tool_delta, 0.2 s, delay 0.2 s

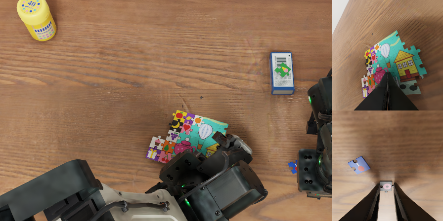R 210 837 220, 0 100 -2, 100 -1 -9, 23. L 5 835 276, 0 67 74, 68 55 -49, 0. Camera 850, -5 92 40, 100 5 0

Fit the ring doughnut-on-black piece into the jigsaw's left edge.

R521485469502508493495 L477516506492493505500
